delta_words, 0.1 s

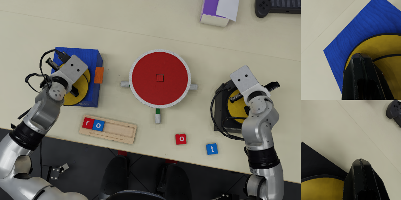R 282 734 241, 7 68 73, 76 -51 40, 0. L -235 737 283, 4 66 75, 67 54 -51, 0. Camera 846, 0 97 24, 100 0 0

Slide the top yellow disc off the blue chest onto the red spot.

R right 0 tipaway 0 L right 2 down 4 near 4 tipnear 1 tipright 1
